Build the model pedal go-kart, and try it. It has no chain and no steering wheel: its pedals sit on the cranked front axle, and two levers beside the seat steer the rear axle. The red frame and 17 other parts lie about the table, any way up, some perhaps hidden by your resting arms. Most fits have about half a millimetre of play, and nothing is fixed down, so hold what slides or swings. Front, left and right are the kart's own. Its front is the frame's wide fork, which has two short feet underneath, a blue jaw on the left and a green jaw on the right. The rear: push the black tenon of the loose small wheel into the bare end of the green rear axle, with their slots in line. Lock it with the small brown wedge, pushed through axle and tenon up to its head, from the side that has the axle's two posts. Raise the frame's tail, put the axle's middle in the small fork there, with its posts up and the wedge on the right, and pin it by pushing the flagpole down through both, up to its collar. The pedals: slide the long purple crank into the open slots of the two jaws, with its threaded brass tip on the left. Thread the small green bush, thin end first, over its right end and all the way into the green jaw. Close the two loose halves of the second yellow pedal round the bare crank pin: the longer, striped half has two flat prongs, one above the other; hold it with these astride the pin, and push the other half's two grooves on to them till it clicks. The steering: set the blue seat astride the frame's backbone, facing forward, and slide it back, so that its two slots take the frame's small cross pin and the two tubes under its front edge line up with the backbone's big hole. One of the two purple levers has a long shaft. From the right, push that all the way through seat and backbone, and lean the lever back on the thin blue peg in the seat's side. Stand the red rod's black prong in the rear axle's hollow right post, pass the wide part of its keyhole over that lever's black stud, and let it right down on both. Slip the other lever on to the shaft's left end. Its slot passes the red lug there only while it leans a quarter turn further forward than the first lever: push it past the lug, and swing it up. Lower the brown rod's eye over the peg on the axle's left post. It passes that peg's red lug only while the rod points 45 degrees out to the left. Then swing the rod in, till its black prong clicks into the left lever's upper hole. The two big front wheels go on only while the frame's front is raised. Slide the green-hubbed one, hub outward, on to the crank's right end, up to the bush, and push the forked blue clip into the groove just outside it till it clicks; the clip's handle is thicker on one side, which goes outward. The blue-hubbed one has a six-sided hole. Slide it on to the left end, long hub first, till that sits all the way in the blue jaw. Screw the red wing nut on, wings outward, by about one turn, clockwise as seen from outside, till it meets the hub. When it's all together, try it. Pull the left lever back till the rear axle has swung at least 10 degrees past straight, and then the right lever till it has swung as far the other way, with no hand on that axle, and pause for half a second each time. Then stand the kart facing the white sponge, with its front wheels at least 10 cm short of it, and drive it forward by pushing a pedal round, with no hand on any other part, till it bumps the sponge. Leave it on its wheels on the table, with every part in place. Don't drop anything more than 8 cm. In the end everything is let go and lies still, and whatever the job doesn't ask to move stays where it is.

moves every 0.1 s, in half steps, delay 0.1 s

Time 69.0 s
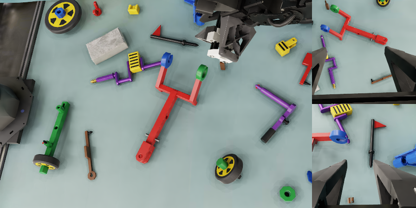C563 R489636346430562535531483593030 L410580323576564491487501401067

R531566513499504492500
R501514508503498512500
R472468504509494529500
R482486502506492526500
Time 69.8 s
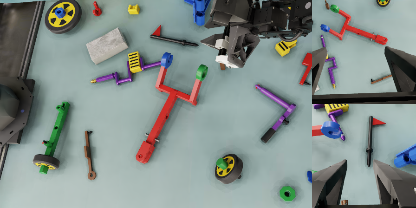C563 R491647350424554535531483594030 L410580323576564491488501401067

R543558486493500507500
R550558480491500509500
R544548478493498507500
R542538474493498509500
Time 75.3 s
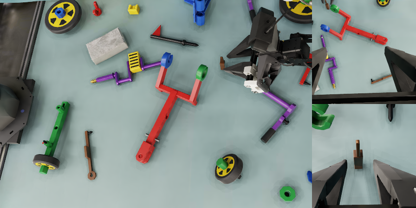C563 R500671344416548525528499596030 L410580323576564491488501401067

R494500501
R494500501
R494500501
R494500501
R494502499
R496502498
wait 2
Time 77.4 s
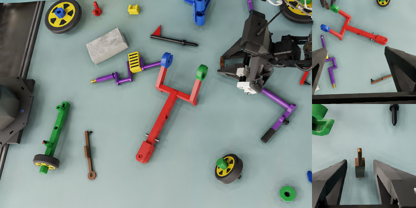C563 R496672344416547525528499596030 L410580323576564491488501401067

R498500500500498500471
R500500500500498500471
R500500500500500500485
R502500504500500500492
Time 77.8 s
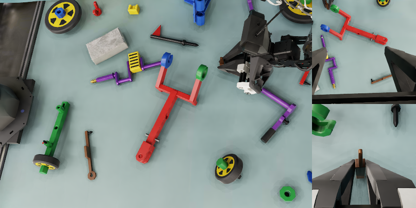C563 R496672344415547524527499596010 L410580323576564491488501401067

R502500504500500500492
R502500504500502500492
R502500504
R502500504
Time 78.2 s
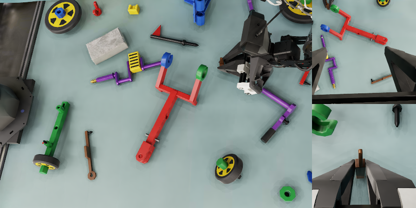C563 R496672344415547524526498596010 L410580323576564491488501401067

hold
hold
hold
R500492500
R498486500
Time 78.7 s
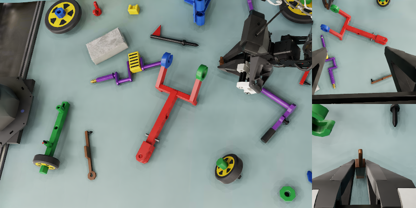C563 R496672344415547525527498596010 L410580323576564491488501401067

R498474504
R499464508498502498492
R501470538495516490492
R504482568492530483492
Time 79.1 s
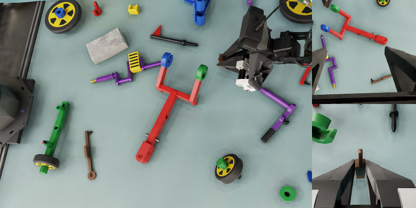C563 R496669345417549525528499596010 L410580323576564491488501401067

R505490580488538481492
R507492582486540481492
R511492577483540483492
R510490573481540486492
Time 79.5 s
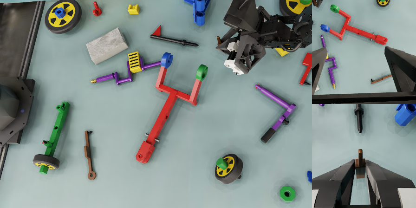C563 R496668356430561536547502588010 L410580323576564491488501401067

R514486565479540488492
R513484557477540488492
R514486543481532490492
R513488533485524491492
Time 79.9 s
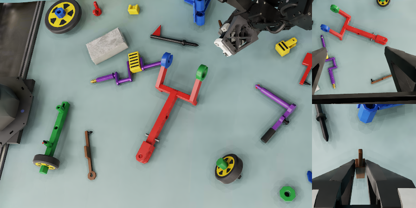C563 R499668365445573540566509575010 L410580323576564491488501401067

R529506508484516481492
R543520492483512471492
R533514491486504479492
R501488508492506499492
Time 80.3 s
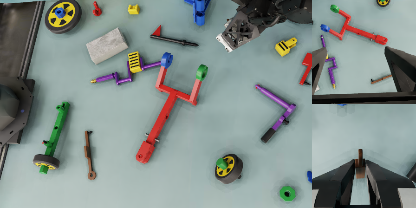C563 R505672365460584537573506568010 L410580323576564491488501401067

R478468526495514516492
R477460536492526519492
R481460540487532515492
R496472528480532504492
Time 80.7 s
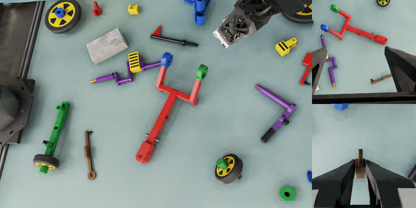C563 R503669367459584535578512561010 L410580323576564491488501401067

R507484515474530496492
R514492503471526490492
R518496496467528491492
R519502490465526489492
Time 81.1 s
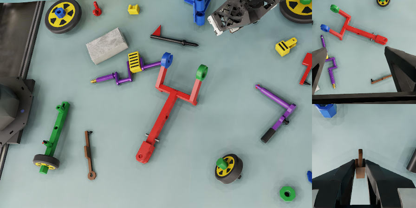C563 R504668368467591527588519544010 L410580323576564491488501401067

R519504486465526489492
R517506483465526487492
R514506479463524487492
R516506475463524487492
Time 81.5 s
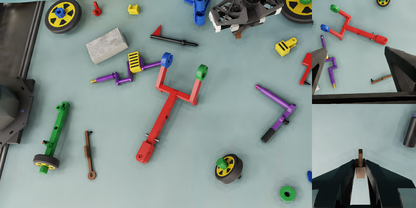C563 R507670363477597510595519526010 L410580323576564491488501401067

R516504475463524489492
R514504473463522489492
R514502471461522487492
R511496469461522487492
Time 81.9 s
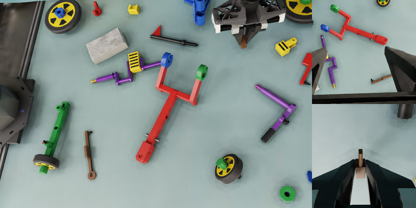C563 R510672357485598489598516510010 L410580323576564491488501401067

R509492467461522487492
R507490469461520487492
R504488472463518489492
R503490484477512494492
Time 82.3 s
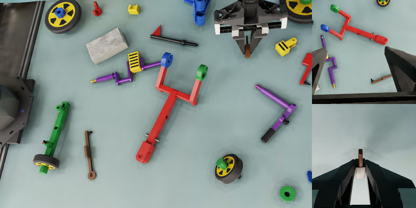C563 R512672350491594467600508495010 L410580323576564491488501401067

R501498488482510496492
R501504492482510496492
R501502494486508495492
R500504500492506497492
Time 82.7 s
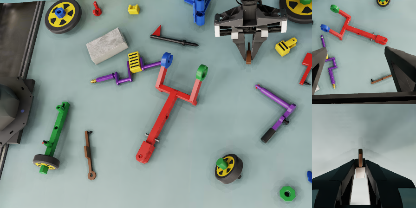C563 R512673347493589456599503490010 L410580323576564491488501401067

R500508504
R499510506
R499510506
R501508506
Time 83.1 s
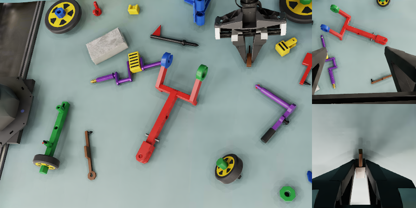C563 R512675346494588454599501488010 L410580323576564491488501401067

R501504506
hold
R502498504
R502498504
R502498504
R502498504
R502498504
R502498504
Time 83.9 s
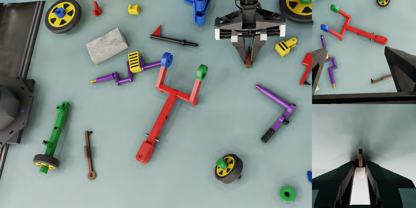C563 R512676346493588454599502488010 L410580323576564491488501401067

hold
hold
hold
hold
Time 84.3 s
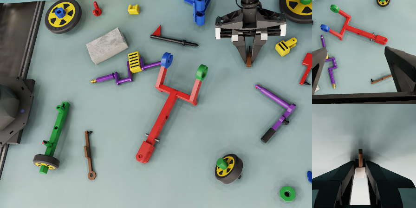C563 R512676347493588454599502488010 L410580323576564491488501401067

hold
R500502500
R500504500500498500492
R502506498500496500492
R504508496500496498492
R502510496
R504512498
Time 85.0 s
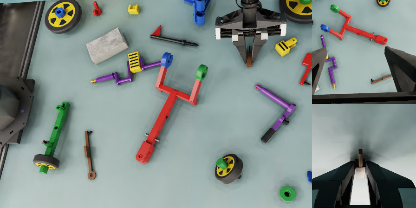C563 R513676347493588453599502489010 L410580323576564491488501401067

R504514496
R504514496
R504514496
R504514496
R504514496
R502512498
R504514496
R504514496
R504514496
R504514496
R504514496
R504514496
R504514496
R504514496
R504514496
R504512496500498498514
R504512496500498498513
R502504500500498498510
R508498501
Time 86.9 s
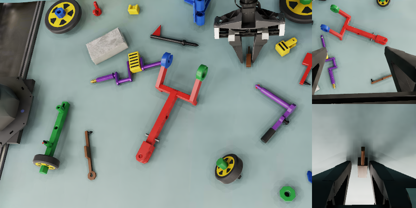C563 R512676347492588454599503488020 L410580323576564491488501401067

R508492503
R506488503
R501480512
R499472516
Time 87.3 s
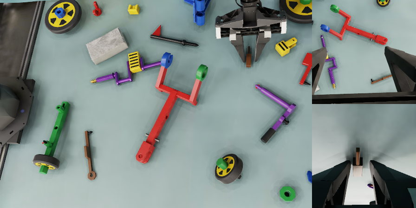C563 R513676347495588453600501491022 L410580323576564491488501401067

R500464518
R498460520
R497472514
R497482508
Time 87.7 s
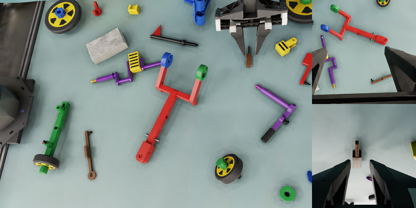C563 R514671350495588452600500491022 L410580323576564491488501401067

R496488502
R496488502
R496490502
R496490502
R496490502
R496490502
R496490502
R496490502
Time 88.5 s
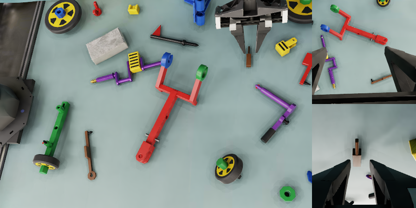C563 R514671350495588452600500491022 L410580323576564491488501401067

R496492502
R498496500
hold
hold
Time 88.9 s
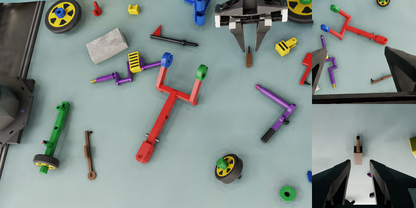C563 R514670351495588453600501490022 L410580323576564491488501401067

hold
R499484508 L504512496496498504500
R499468516500496502500 L505522492491496507500
R493466513500484504500 L507540483485492513500
R486470503501474506500 L508554479479488518500
R479478490501462510500 L510568473476486522493
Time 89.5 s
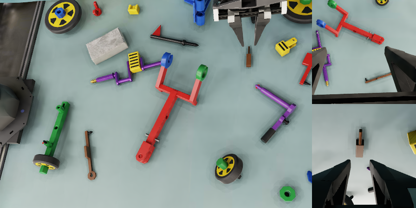C563 R513665353496588453600502495022 L410583322574566490493493401067

R472484480501456512500 L510576471474482524493
R470486475501454512500 L506578471474480526487
R470488475499454510500 L502578472474480526491
R470490473499452510506 L498580474476480528487
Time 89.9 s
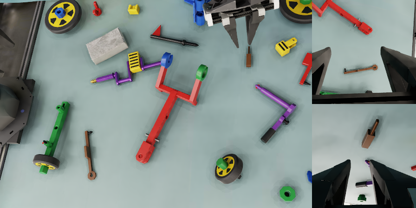C563 R509662350501588453598509519022 L412595318566574487508476403056

R472492472499452510506 L494580472476480528491
R473496470497452508506 L490578473478478528487
R473496470495454508500 L488578473478476528491
R473496468495454508500 L484576473480476528492
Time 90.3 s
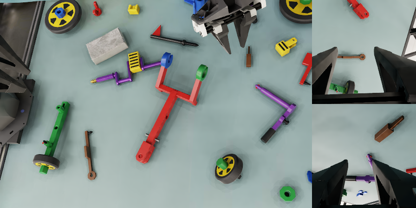C563 R505659346508589454588516545029 L412608314555582484528464411040

R473496468497454508500 L480576478482476528500
R473496466495452508505 L476574478484474527500
R475496464495452508505 L474574478484474527500
R475496464495452506505 L472572478486474527500
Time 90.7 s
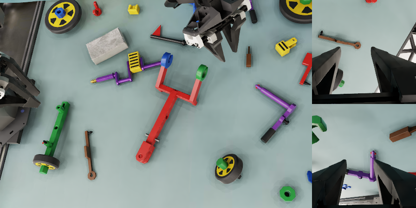C563 R500657341515589456571522567032 L409620310544588482549460423034

R477496466495452506500 L468572481486472529500
R477496466495452506500 L464570483488472529500
R477498464495454506500 L465568485490472527500
R477498462493454507500 L461568487492470527500
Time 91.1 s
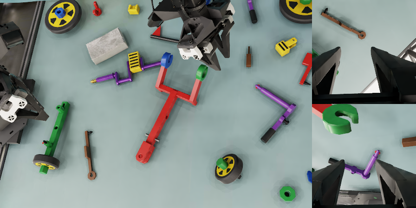C563 R497655336522589459548526583036 L405632307532593481569463438034

R479498462493452507500 L459566487492470529500
R479498462493452507500 L455564490494470529500
R481500462493454507500 L453564490494470529500
R481500462490454505500 L449562492496470528500
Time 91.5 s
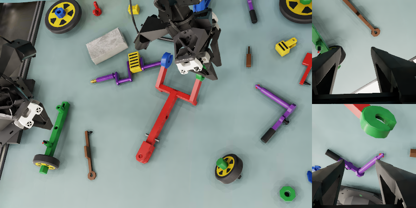C563 R494653330529588463522531592036 L400643305521596481586473456034

R481500462492454505500 L447560494498468528500
R480500460490452505500 L448556496500470528500
R482502457490452505500 L448556498502472526500
R484504457490452505500 L451556496502476522500
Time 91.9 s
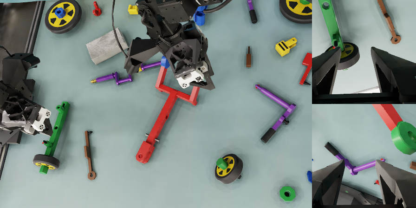C563 R491652324534588468495536593036 L393652304509598483596487476034

R484502457490452505500 L458556498502480520500
R484502455490452503500 L468550497501488514500
R484504455490454503500 L478542498503496508500
R486504455490454503500 L484526497
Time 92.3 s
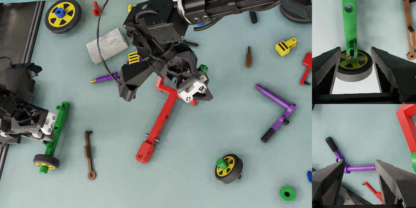C563 R488652317539588474468540586036 L388661304503599484599495488034

R488506455490452501500 L484514499
R488506455490452501500 L484508501
R488506453490452501500 L486508503
R490508453488454501500 L484506503
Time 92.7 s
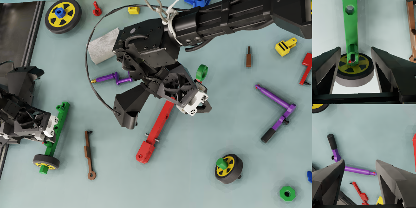C563 R486651310544588481445543571036 L388663303503599484599495488034

R492508453488454501500 L486506501
R492508453488454501500 L486506501
R492508451490452499500 L486506503
R494508450490452499500 L486504503
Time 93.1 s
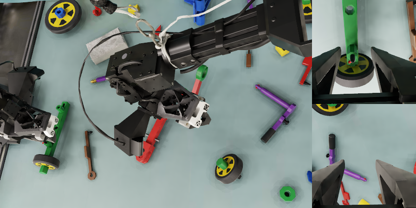C563 R485652303547587487427546551036 L388663303503599484599495488034

R496508450490452497500 L486504501
R496508450488452497500 L486506501
R498510452488454497500 L486506501
R498510450488454497500 L486504503
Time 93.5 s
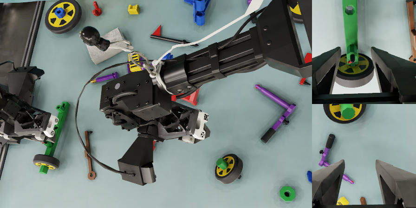C563 R484652296549587495416549525036 L388663303503599484599495488034

R500508450488452497500 L486504503
R502510450490454495500 L486506501
R504510451490458495500 L486506501
R503508466494472497500 L486504501
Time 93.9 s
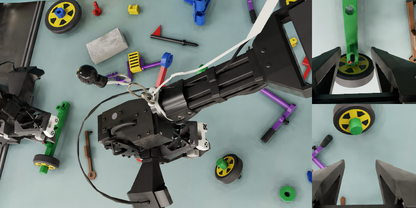C563 R483653288550586503414550499036 L388663303503599484599495488034

R506512473494476497500 L486504503
R508516479496478496500 L486504503
R510518477496480496500 L486506501
R513522483498486496500 L486506501
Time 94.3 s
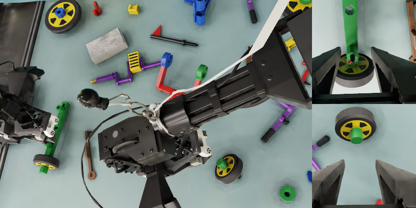C563 R484654285549587507415550486036 L388663303503599484599495488034

R517524488497490494500 L486504503
R520526494499494494500 L486504503
R520526496499496494500 L486506501
R518522496500496496500 L486506501
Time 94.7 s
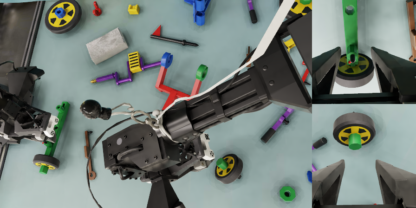C563 R485656283549587508415550482036 L388663303503599484599495488034

R516516495500496496500 L486506501
R512510495500496496500 L486504503
R510506495500496496500 L486504503
R510506495500496496500 L486504501
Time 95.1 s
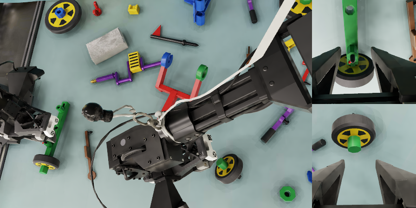C563 R485658284549587508415550482036 L388663303503599484599495488034

R510508495500496496500 L486506501
R510508495500496496500 L486506501
R509506493500496496500 L486504501
R508504495 L486504503
R508504495 L486504501
R508504495 L486506501
R508506495 L486506501
R508506495 L486504501
R506504497 L486504503
R506504497 L486504503
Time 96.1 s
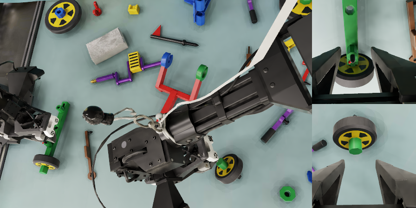C563 R486658283550586508416551481036 L388663303503599484599495488034

R506504499 L486506501
R506504499 L486506501
R506504497 L486504501
R506506497 L486504503
R506504499 L486504501
R504504500 L486506501
R504504498 L486506501
R504504500 L486504501
R504504500 L486504503
R504504500 L488504501
R504504498 L490504501
R504504498 L490504501
R504504500 L488502501
R504504500 L490502501
R504504500 L490502501
R504504500 L490502501
R504504500 L490502501
R504504498 L490502501
L490502501
L490502501
